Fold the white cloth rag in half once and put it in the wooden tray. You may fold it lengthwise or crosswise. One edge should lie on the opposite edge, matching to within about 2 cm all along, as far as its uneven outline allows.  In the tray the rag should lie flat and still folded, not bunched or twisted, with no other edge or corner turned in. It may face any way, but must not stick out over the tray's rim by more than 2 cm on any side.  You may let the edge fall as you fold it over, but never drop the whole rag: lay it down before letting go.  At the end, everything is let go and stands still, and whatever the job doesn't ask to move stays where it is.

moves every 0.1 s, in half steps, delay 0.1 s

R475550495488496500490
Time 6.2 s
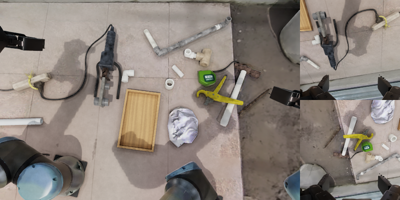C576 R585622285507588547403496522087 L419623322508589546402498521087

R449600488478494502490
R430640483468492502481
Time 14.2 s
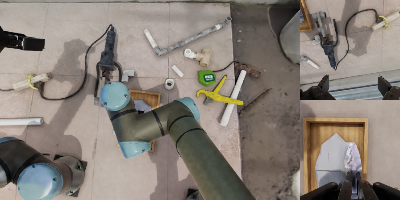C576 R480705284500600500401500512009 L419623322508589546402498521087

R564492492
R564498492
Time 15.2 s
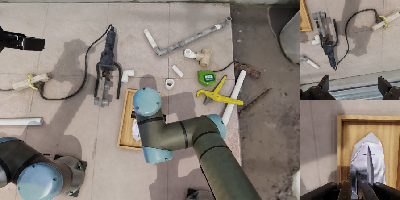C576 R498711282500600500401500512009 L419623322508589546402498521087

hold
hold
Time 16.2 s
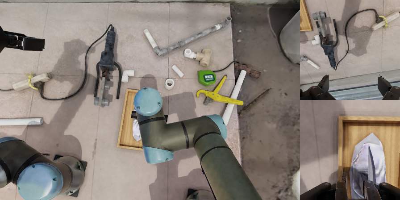C576 R499706281500600500401501512026 L419623322508589546402498521087

R490402531500500500524
R482394552500500500540
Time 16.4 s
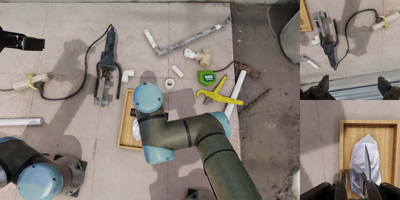C576 R498700283501600499401501512033 L419623322508589546402498521087

R479394561502500502540
R484430544502500502536
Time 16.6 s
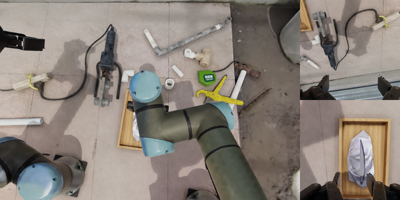C576 R497690287500600499401501512057 L419623322508589546402498521087

R491472518500500500524
R498502498498500500512
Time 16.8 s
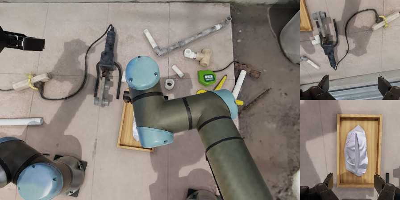C576 R495684291500600500401500512081 L419623322508589546402498521087

hold
hold
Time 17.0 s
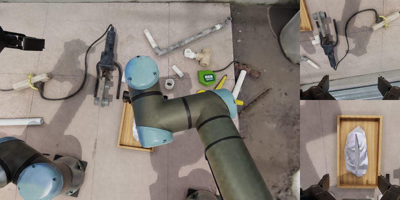C576 R495684291500600500401500512087 L419623322508589546402498521087

hold
hold
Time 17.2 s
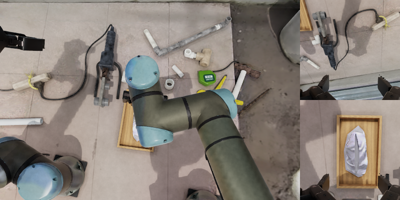C576 R495684291500600499401500512087 L419623322508589546402498521087

hold
hold
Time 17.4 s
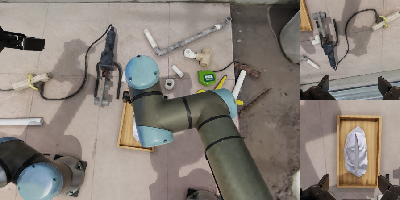C576 R495684291500600499401500512087 L419623322508589546402498521087

hold
hold
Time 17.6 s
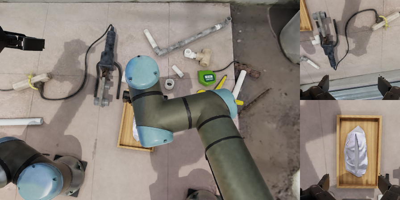C576 R495684291500600500401500512087 L419623322508589546402498521087

hold
hold
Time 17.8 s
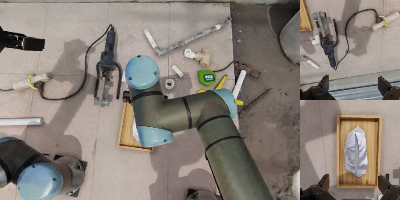C576 R495684291500600500401500512087 L419623322508589546402498521087

hold
hold
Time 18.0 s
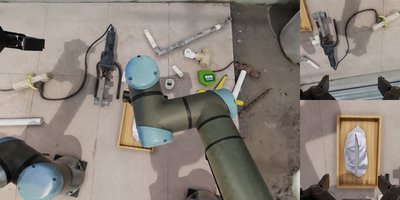C576 R495684291500600500401500512087 L419623322508589546402498521087

hold
hold
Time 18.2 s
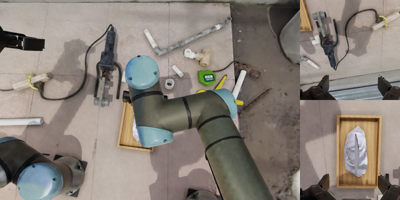C576 R495684291500600500401500512087 L419623322508589546402498521087

done
